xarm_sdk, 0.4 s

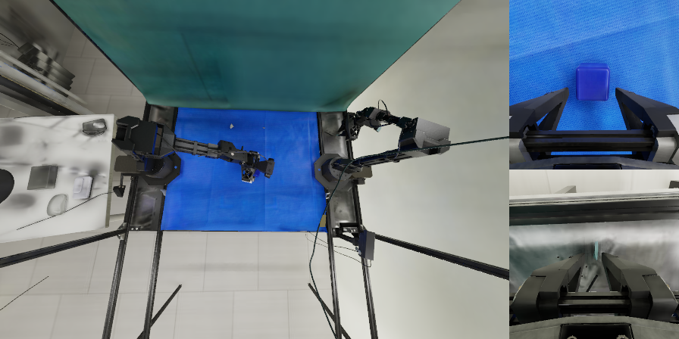R 233 -543 26, 1 -1 -100, -100 3 -1, 18. L -14 -26 43, -6 -25 -97, -97 23 0, 56. Camera -163 2 786, 21 -4 -98, 2 -100 5
right.set_servo_cartesian([233.5, -542.9, 25.6, -179.3, -0.4, -91.9])
right.set_gripper_position(272)
left.set_servo_cartesian([-14.0, -25.8, 43.1, -179.9, -14.7, -103.5])
left.set_gripper_position(840)

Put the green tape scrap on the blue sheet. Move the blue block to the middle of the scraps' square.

right.set_servo_cartesian([229.7, -543.0, 18.6, -179.9, -0.4, -92.4])
right.set_gripper_position(255)
left.set_servo_cartesian([-15.9, -32.0, 37.1, -179.9, -15.4, -103.7])
left.set_gripper_position(846)
